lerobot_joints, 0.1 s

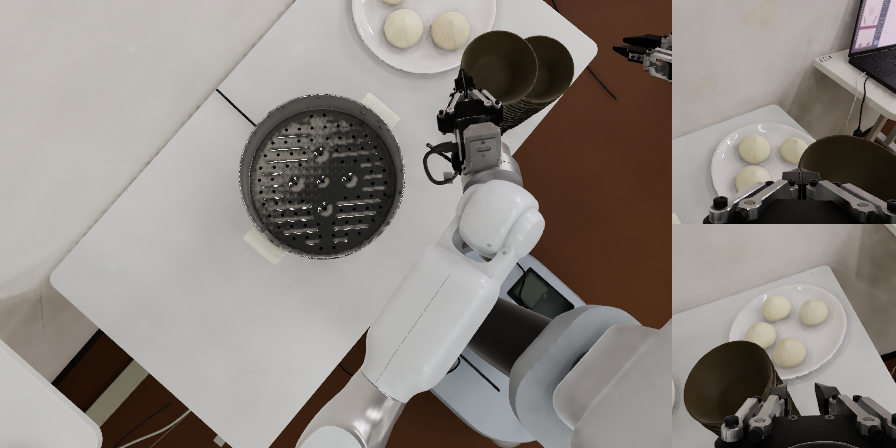R joints 5 -32 -56 133 115 -18 15, 371 -418 324, 72 5 -69, -15 -96 -23, 27. L joints -17 -68 52 -106 -112 24 -45, 531 -185 365, 54 -62 -57, -63 -74 22, 3. Camera 482 159 1201, 4 -5 -100, -73 -68 0
{"right_j1.pos": 4.9, "right_j2.pos": -32.4, "right_j3.pos": -55.7, "right_j4.pos": 132.9, "right_j5.pos": 115.5, "right_j6.pos": -17.8, "right_j7.pos": 15.4, "right_grip.pos": 30, "left_j1.pos": -16.9, "left_j2.pos": -67.9, "left_j3.pos": 52.5, "left_j4.pos": -106.2, "left_j5.pos": -112.4, "left_j6.pos": 23.8, "left_j7.pos": -45.4, "left_grip.pos": 3}

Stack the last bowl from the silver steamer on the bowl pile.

{"right_j1.pos": 4.8, "right_j2.pos": -33.3, "right_j3.pos": -55.6, "right_j4.pos": 132.6, "right_j5.pos": 115.3, "right_j6.pos": -18.1, "right_j7.pos": 15.0, "right_grip.pos": 31, "left_j1.pos": -17.0, "left_j2.pos": -67.9, "left_j3.pos": 52.5, "left_j4.pos": -106.2, "left_j5.pos": -112.5, "left_j6.pos": 23.8, "left_j7.pos": -45.4, "left_grip.pos": 0}
